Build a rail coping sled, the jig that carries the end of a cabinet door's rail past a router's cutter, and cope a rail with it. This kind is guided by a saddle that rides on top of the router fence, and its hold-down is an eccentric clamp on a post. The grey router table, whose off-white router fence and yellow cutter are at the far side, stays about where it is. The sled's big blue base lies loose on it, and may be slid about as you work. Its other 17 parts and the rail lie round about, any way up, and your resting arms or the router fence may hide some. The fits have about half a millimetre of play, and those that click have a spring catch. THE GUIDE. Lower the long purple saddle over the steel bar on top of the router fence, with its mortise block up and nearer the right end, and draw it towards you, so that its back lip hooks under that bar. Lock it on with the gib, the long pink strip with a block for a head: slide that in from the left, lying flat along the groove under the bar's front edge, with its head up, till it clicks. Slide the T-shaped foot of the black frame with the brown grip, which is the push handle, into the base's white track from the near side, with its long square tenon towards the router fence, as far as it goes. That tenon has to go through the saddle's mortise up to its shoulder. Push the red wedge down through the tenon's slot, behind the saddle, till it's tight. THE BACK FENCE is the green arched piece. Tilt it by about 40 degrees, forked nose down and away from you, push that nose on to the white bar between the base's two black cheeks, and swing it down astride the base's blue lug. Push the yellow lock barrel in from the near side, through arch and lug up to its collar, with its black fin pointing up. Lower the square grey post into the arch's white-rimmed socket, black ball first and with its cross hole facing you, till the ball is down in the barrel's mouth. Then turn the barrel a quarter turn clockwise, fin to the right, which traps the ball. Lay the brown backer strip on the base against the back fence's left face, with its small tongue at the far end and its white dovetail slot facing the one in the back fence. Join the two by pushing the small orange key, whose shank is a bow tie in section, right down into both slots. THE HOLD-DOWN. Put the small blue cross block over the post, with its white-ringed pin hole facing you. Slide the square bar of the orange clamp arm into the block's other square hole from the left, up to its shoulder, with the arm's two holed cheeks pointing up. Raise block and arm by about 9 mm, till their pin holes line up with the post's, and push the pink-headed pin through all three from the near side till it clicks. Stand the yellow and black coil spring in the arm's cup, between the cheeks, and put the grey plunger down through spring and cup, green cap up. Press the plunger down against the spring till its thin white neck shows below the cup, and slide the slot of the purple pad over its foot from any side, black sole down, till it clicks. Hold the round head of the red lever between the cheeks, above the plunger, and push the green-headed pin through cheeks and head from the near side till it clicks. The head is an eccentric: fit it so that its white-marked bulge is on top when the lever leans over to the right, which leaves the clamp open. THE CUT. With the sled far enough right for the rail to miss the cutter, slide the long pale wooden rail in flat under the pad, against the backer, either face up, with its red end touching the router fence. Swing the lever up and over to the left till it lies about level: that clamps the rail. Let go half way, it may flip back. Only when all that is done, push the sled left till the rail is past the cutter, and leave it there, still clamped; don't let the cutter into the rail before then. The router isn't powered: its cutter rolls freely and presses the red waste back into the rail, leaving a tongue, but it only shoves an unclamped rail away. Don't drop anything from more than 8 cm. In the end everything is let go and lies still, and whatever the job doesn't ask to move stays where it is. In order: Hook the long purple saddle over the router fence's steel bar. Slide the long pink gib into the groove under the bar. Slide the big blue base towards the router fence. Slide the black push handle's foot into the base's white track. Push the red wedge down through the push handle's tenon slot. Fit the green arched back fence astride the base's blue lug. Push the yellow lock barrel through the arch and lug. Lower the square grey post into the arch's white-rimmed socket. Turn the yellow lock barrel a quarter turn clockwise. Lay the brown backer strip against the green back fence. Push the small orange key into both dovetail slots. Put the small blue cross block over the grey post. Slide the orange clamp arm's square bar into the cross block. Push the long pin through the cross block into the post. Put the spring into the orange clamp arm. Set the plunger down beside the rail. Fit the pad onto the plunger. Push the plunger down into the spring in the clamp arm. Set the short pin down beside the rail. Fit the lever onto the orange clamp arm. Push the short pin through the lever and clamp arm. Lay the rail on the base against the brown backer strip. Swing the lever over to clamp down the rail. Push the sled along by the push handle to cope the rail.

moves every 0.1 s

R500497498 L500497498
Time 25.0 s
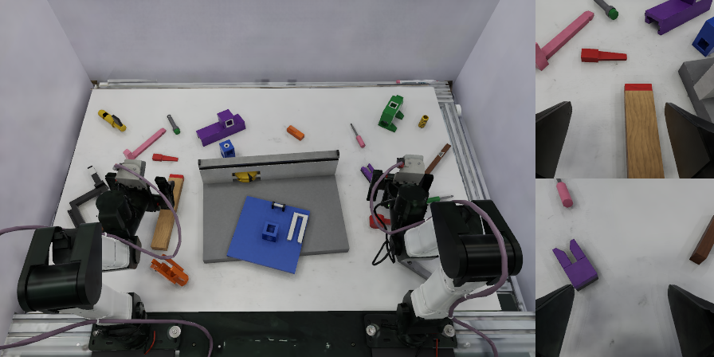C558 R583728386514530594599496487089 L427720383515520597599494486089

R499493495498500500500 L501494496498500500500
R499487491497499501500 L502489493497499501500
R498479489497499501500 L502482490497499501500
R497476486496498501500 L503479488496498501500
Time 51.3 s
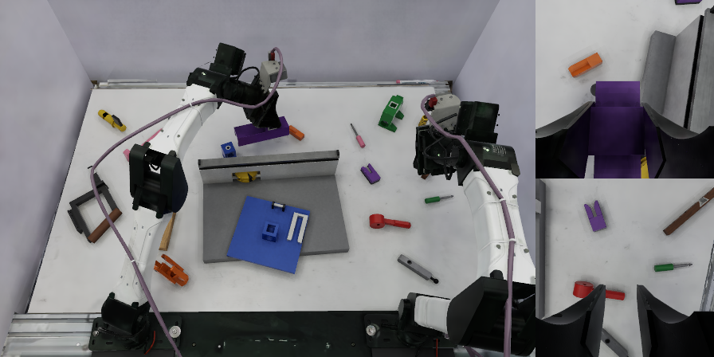C558 R587688374492574567599497515030 L508704418583554515527485405045

R503512472495495502500 L531449470512507499490
R501511475495496502500 L526451474512506498490
R500512477496496502500 L527451474512506498490
R500512478496496502500 L528452474513507497490
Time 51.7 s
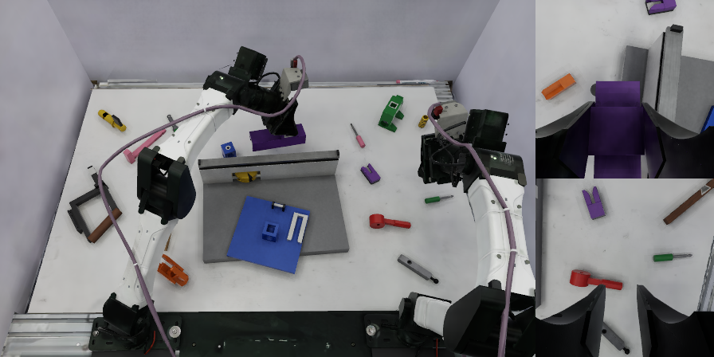C558 R589689369490575566599498517030 L519701410583555510520487403045

R500511481496497502500 L522455480513505497490
R499509482496497502500 L522455480513505496490
R499509483496497503500 L524455479513506495490
R498509485496497503500 L527455479514506495490
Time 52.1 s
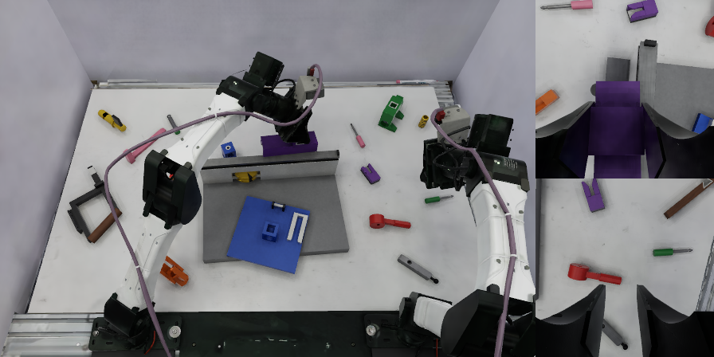C558 R590690367490575565598498518030 L527700403583556506514490402045

R497508486497498503500 L527457479514506494490
R496508488497498502500 L520459484513505494490
R496508489497498502500 L516461488512504494490
R496507490497498502500 L513462492512503494490
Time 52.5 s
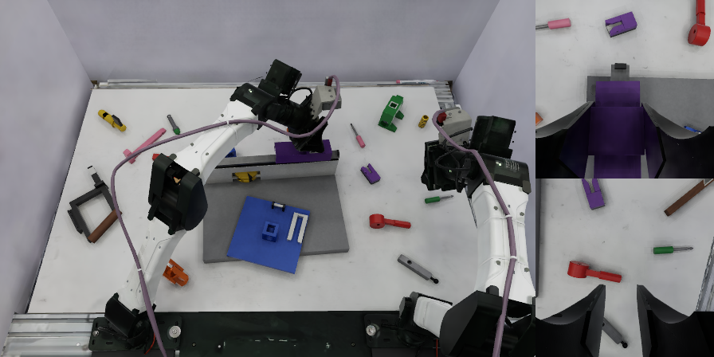C558 R590690366489575565598499518030 L535700396583556502508492401045

R496507490497498502500 L511464495512502494490
R496507490497498502500 L507468498512501494490
R496507490497498502500 L503469500511500494490
R496507490497498502500 L501466502511500493490
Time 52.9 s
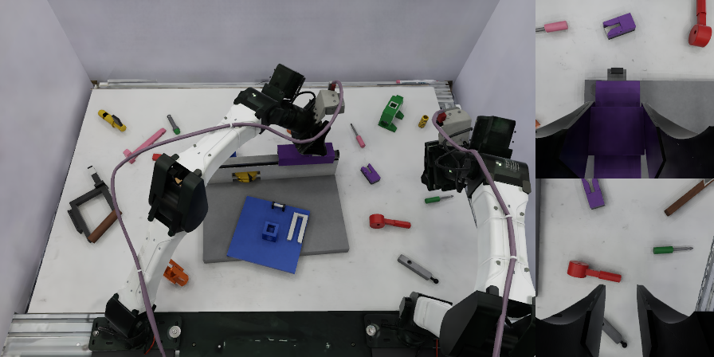C558 R590690366489576565598498518030 L536702396583555502507494400045

R496507490497498502500 L501469502510500494490
R496507491497499502500 L501472502510500494490
R496507491497499503500 L501472501509500495490
R496507491497499503500 L500474500508500495490
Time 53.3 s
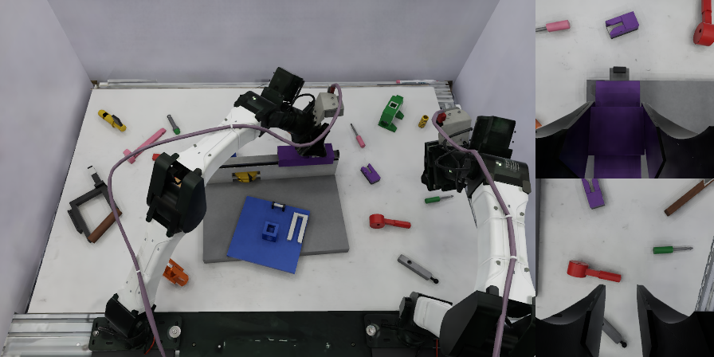C558 R590690366489576565598498519030 L536704396583555504508495400045

R496507491497499503500 L501469500508501495490
R496507491497499502500 L501467500508501494490
R496507491497499502500 L501464500509501494490
R497506491497499502500 L501464500508501494490
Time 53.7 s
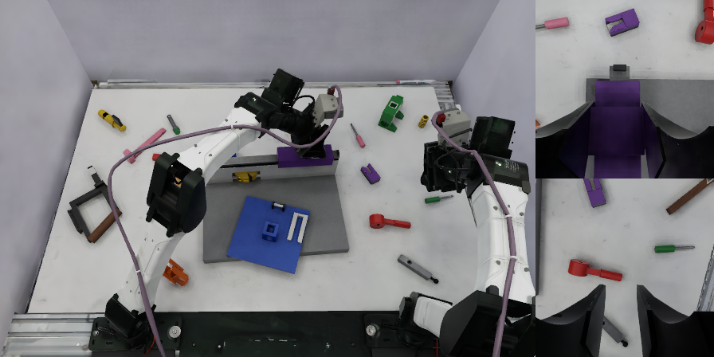C558 R589691366489576564598499519030 L536705396583556504508495400045

R497505492498499502500 L501464500508501494490
R497505493 L502463500508501494490
R498504493 L502463500508501494490
R498504493 L502463500509501494490
R498504493 L502463500508501494490
R498504493 L502463500508501494490
R498504493 L501463500508501494490
R498505493 L501463500508501494490
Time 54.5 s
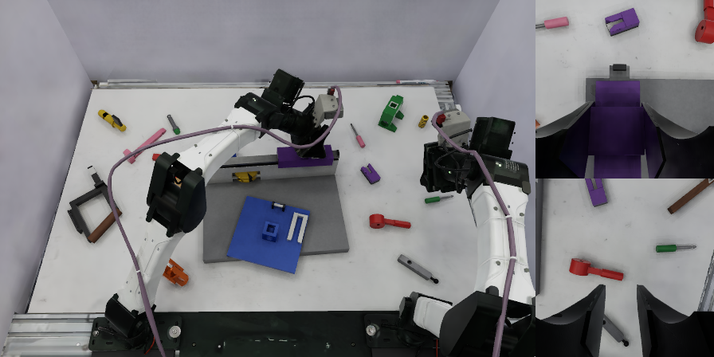C558 R589691365488576564598500519030 L536705396583556504508495400045

R498505493 L502463500508501494490
R498504494 L502463500508501494490
R499503496 L501463500508501494490
R499503496 L502463500508501494490
R499503496 L502463500508501494490
R499503496 L502463500508501494490
R499503496 L502463500508501494490
R499503496 L501463500508501494490
